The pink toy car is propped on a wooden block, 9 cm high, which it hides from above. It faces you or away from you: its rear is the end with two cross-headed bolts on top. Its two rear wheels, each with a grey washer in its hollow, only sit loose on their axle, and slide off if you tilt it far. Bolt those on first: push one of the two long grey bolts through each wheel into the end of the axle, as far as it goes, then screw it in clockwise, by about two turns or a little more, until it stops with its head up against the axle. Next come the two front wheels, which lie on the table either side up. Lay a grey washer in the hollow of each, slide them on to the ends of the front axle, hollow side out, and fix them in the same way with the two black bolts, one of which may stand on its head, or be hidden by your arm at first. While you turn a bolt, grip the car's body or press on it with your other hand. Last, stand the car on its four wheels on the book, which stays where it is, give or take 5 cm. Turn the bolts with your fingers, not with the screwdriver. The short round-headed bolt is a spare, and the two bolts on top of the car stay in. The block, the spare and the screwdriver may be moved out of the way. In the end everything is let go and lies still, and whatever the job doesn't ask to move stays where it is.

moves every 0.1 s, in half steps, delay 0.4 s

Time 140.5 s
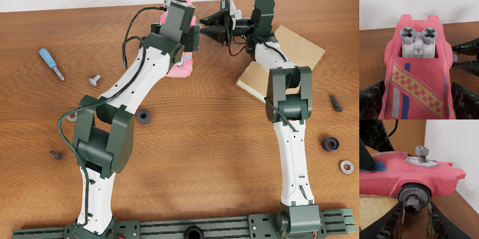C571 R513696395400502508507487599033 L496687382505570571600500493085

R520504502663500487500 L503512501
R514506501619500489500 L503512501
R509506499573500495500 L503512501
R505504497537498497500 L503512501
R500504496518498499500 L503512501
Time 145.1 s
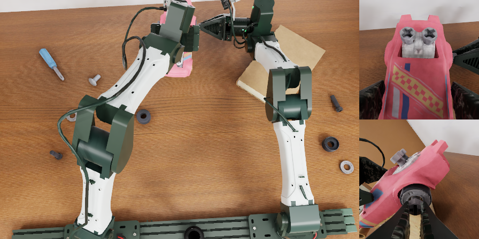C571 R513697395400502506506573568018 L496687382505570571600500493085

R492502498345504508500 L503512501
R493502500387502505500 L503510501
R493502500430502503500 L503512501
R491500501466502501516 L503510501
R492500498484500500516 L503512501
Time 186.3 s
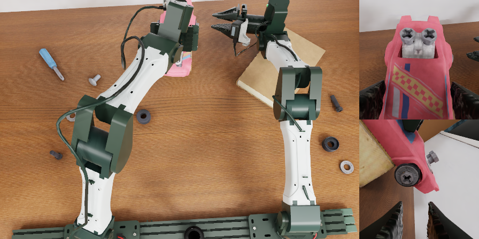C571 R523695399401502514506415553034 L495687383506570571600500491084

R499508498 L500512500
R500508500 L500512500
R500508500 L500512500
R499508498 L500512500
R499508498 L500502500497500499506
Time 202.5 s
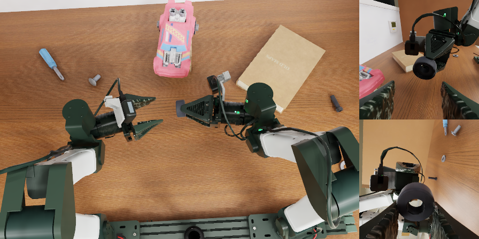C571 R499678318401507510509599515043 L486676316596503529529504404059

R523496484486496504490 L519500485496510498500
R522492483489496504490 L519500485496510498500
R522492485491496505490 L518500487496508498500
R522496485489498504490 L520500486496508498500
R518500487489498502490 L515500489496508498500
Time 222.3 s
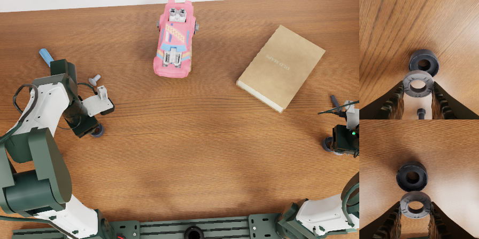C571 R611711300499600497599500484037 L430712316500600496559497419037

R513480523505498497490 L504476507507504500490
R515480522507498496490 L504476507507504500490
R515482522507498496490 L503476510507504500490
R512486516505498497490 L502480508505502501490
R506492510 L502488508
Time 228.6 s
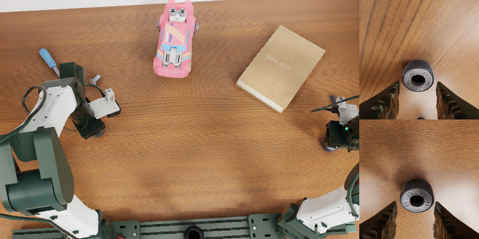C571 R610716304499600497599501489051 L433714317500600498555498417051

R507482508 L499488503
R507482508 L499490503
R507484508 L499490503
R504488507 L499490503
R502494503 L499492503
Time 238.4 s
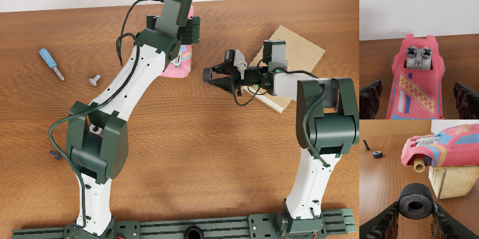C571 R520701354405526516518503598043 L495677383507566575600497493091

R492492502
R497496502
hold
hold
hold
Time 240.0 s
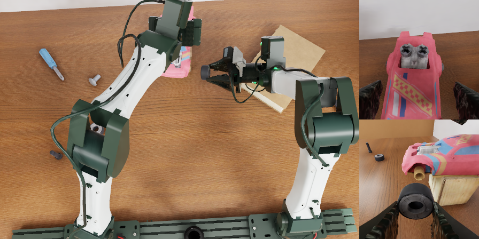C571 R518698355404524514515501599043 L497680383510566574599497490091

L490544487490502506500
L492546486490502506500
L491546484491502508500
L492546482491502508500
L490542483491502508500
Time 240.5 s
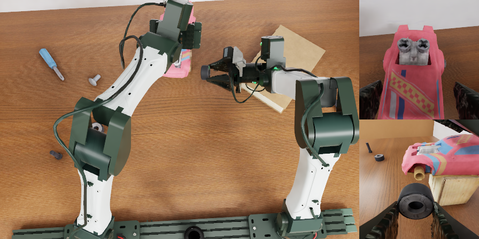C571 R518698355404524514515501599043 L497683383510568573599497489091

L489536485492502507500
L489536485492502507493
L489538485491502505493
L489538485491502505492
L491536484491502505495
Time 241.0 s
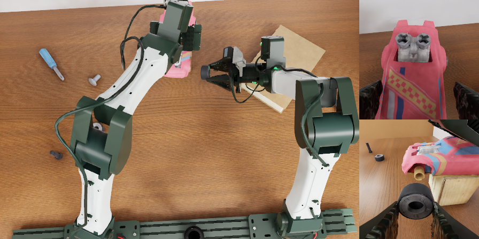C571 R518698355404524514515501599043 L497685382509569572599498489091

L495534484490502503494
L496530486490502503500
L496528486492502502493
L498528485492502502493
L499528487490502503493
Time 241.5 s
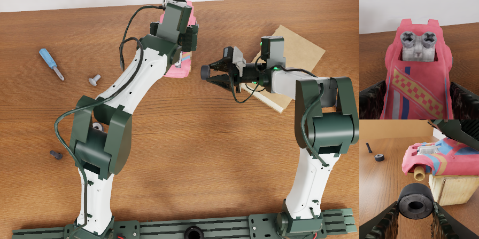C571 R518698355404524514515501599043 L495686383507569572599500490082

L499526487490502503504
L498526489492502502500
L498526489492502502500
L498524489492502502500
L498524489492502502500
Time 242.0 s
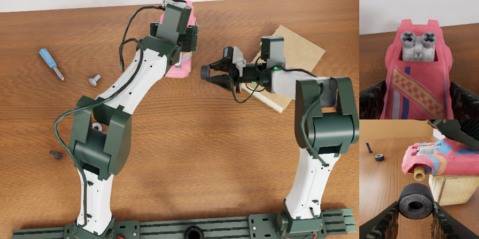C571 R518698355404524514515501599043 L495686383508568573599500490081

L498524489492502502500
L500524488492502502500
L500524488492502502500
L500524488492502502500
L498524489492502502500
L498524489492502502500
L498524489492502502500
R493494504499498498490 L500524488492502502500
R484488509500494496490 L500524488492502502500
R477480513504490495490 L500524488492502502500
R477474516509490495490 L500524488492502502500
R485482511511492496490 L498524489492502502500
R494492506511496498490 L498524489492502502500
R492502502509498499490 L498524489492502502500
R487504501 L500524488492502502500
R481506499 L500524488492502502500
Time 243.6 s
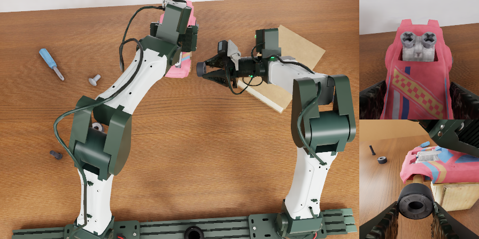C571 R514695357404527509511506599043 L495686383508568573599500490081

R480508498 L500524488492502502500
R485510497 L498524489492502502500
R488510495 L498524489492502502500
R493510495 L498524489492502502500
R493512495 L500524488492502502500
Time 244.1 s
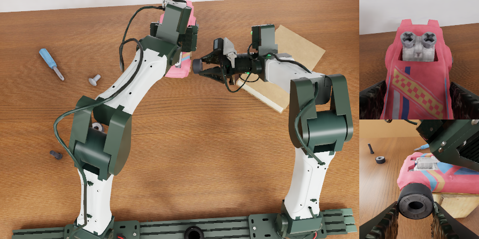C571 R511694358404526509509500600043 L495686383508568573599500490081

R489512493 L500524488492502502500
R488514491 L498524489492502502500
R488516491 L498524489492500502500
R489518488 L498524489492500502500
R489522488 L498524489492500502500
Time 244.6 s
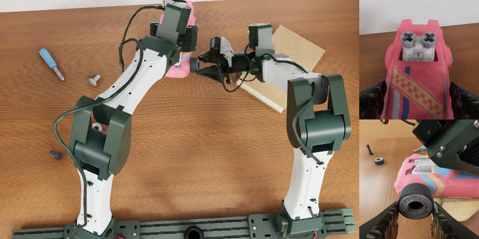C571 R510694359404526509510500600043 L495686383508568573599500489081

R489522488 L498524489492500502500
R488524486 L498524489492500502500
R488526486 L498524489492500502500
R486528487 L498524489492500502500
R485530486494498497490 L498524489492500502500
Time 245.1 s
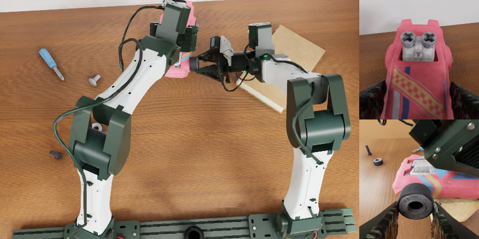C571 R510693359404526510510500599043 L495686383508568573599500489081

R485530486494498497490 L498524489492498502500
R485532486495498496490 L498524489492498502500
R485532486495498496490 L498524489492498502500
R485532486495498496490 L498524489492498502500
R485532486495498496490 L498524489492498502500
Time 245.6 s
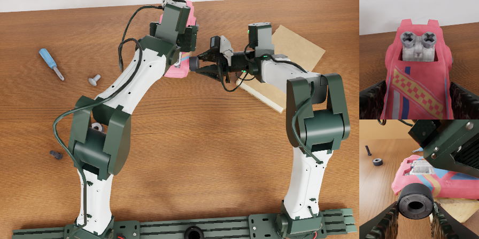C571 R509694360404525510510500599043 L495686383508568573599500489081

R485532486495498496490 L498524489492498502500
R487530485495500496490 L498524489492498502500
R487528485495500496490 L500524488492498502500
R489522485494498497490 L501524490492498502500
R493514488495498499490 L503526489491498501500
R494512490 L503526489493498500500
R495510491 L504524491493498500500
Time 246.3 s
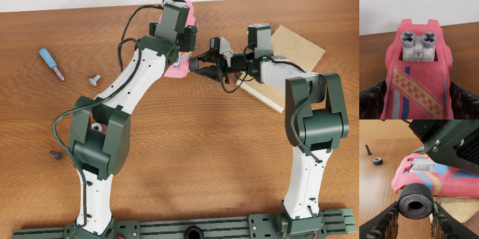C571 R509695359404525510510499600043 L494686383509568572599500488081

R495510491 L503524489493498500500
R495508491 L504524491493498500500
R495508491 L503524489493498500500
R495508491 L504524491493498500500
R495508491 L504524491493498500500
R495508491 L504524491493498500500
R495508491 L504524491493498500500
R495508491 L504524491493498500500
R495508491 L504524491493498500500
R496506489 L504524491493498500500
R496504489496496500490 L504524491493498500500
R496504486495496503490 L504524491493498500500
R495500487496496505490 L504524491493498500500
R494498485496494505490 L504524491493498500500
R493500483495494503490 L504524491493498500500
R493498483495494503490 L504524491493498500500
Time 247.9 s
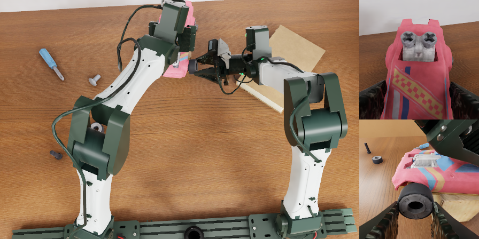C571 R508697359404526509510501599043 L494686383508569572599501488081

R494496485498494504490 L504524491493498500500
R492496486498494504490 L504524491493498500500
R493496488498494504490 L504524491493498500500
R493496488498494504490 L504524491493498500500
R494496490500494504490 L504524491493498500500
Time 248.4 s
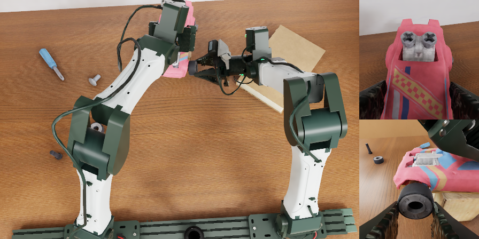C571 R508697358404526509510503599043 L494686383508569572599501488081

R500496496 L504524491493498500500
R501498495 L504524491493498500500
R501498495 L504524491493498500500
R501498495 L504524491493498500500
R501498495 L504526491493498500500
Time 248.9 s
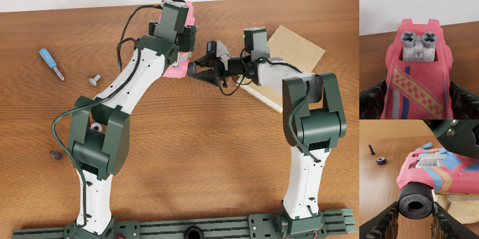C571 R507697357404526507508504600043 L494686383508569572599501488080

R501498495 L504524491493498500500
R501498495 L504524491493498500500
R500498496 L504526491493498500500
R500498496 L504526491493498500500
R500498496 L504526491493498500500
R500498496 L504526491493498500500
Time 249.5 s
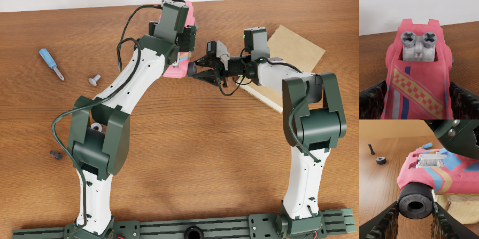C571 R507697357404526507508503600043 L494686383508569572599501488080

R498498497 L504524491493498500500
R496498498500500500490 L504524491493498500500
R495500499 L504524491493498500500
R495500499 L504526491493498500500
R492502498501500497490 L504524491493498500500
R493502500 L504524491493498500500
R493500500 L504526491493498500500
R493500500 L504524491493498500500
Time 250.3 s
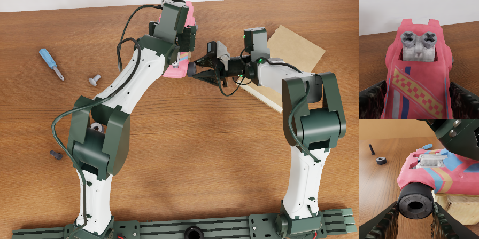C571 R507697357403525507507502600043 L494686383509569572599501488080

R493500500 L504524491493498500500
R493500500 L504524491493498500500
R493500500 L504526491493498500500
R493500500 L504524491493498500500
R493500500 L504524491493498500500
R493500500 L504524491493498500500
R495500499 L504524491493498500500
R493500500 L504524491493498500500
R493500500 L504524491493498500500
R493500500 L504524491493498500500
R493500500 L504524491493498500500
R495500499 L504526491493498500500
R496502500 L504524491493498500500
R496502500498502497490 L504524491493498500500
R496504500 L504526491493498500500
R496504500 L504524491493498500500
R494506501500504496490 L504524491493498500500
R494508501500504493490 L504524491493498500500
R494508501499504494490 L504524491493498500500
R497508502499504494490 L504524491493498500500
R498506501499504494490 L505526493494496501500
R498506501499504494490 L505526493494496501500
R498506501499504494490 L505526493493498500500
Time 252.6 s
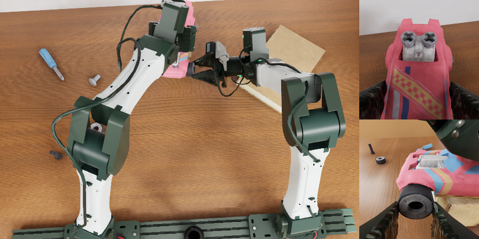C571 R507697357404525507507501600043 L494686382509569572599501488080

R498506501497504495490 L505526493494498501500
R498506501497504495490 L505524493494496501500
R498506501497504495490 L505524493494496501500
R498506501499504494490 L505526493493496500500
R498506501499504494490 L505524493493496500500
R498506501499504494490 L505524493494496501500
R498506501497504495490 L505524493494496501500
R498506501497504495490 L505526493494498501500
R498506501499504494490 L503526494494496501500
R498506501499504494490 L505526493493496500500
R498506501499504494490 L505526493493496500500
R498506501497504495490 L505526493494496501500
R498506504499504498490 L503526494494496501500
R499506505499506503490 L505526493494496501500
R498506504498506508490 L505526493493496500500
R502506503494506510490 L503526494494496501500
R504502502490506510504 L505524493494498501500
R505500501488506511500 L505526493494498501500
R505498501488504511506 L505526493494498501500
R505498501487504514500 L505526493493498500500
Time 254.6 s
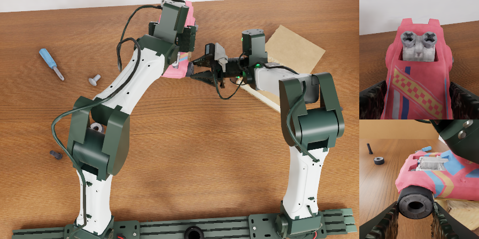C571 R506697357403522508508497600043 L494686382508569572599501488080

R505494504487502514500 L505526493494498501500
R506492506485502513500 L505526493494498501500
R506492506485502511500 L505526493494498501500
R506492506488502507500 L505526493494498501500
R506492506489502504500 L505526493494498501500
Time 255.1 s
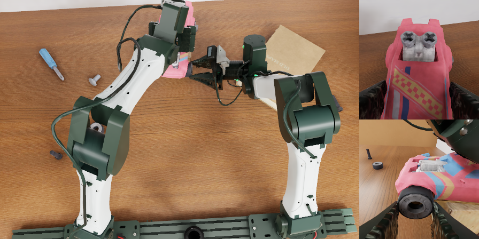C571 R505698357401513510509495599043 L494686382508569572599501488080

R506492506493502504500 L505524493494498501500
R504492507 L505524493494498501500
R504492507 L505524493496498500500
R504492507 L505524493496498500500
R502492508 L505524493494498501500
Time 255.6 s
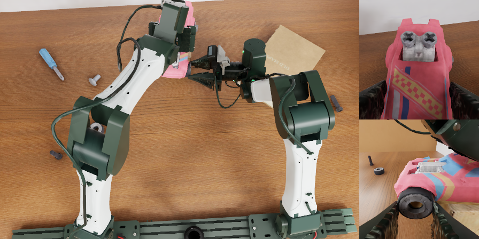C571 R504698357401509510510500600044 L494686382508569572599501488080

R502492508500502504500 L505524493494498501500
R500492507 L505524493494498501500
R502492508 L505524493494498501500
R502492508 L505524493494498501500
R500492507 L505524493494498501500
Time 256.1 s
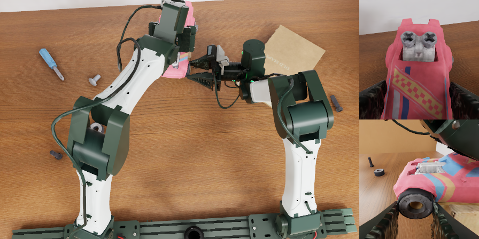C571 R503698357401508510510501599044 L494686382508569572599501488080

R500492507499502503500 L505524493494498501500
R500492507 L505524493494498501500
R500492507 L505524493494498501500
R500492507 L505524493496498500500
R500492507 L505524493494498501500
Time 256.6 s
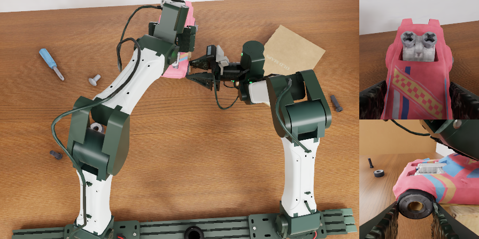C571 R503698357401506510510502599044 L494686382508569572599501488080

R500492507 L505524493494498501500
R500492507 L505524493494498501500
R500492507 L505524493494498501500
R500492507 L505524493494498501500
R500492507 L505524493494498501500
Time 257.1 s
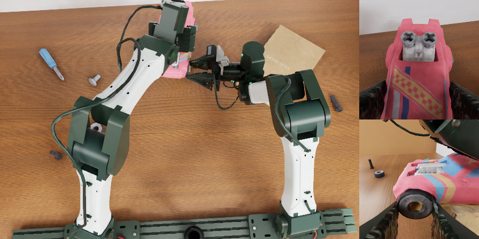C571 R503698357401506510510503599044 L494686382508569572599501488080

R500492507 L505524493494498501500
R500492507 L505524493494498501500
R500492507 L505524493494498501500
R500492507 L505524493494498501500
R499498503505502501514 L505524493494498501500
R499504498505502501510 L505524493494498501500
R500504500503502501505 L505524493494498501500
R503502505 L508524493
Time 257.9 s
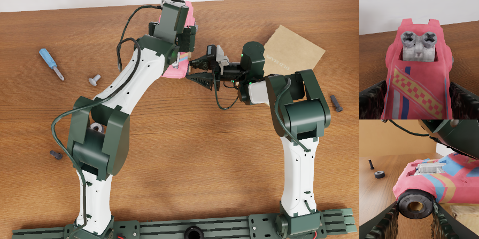C571 R503698357401506510510504599044 L494686382508569572599501488080

R503502505 L508524493
R504502507 L508524493
R510502506 L509524492
R518502503 L508524493
R530502504 L508524493
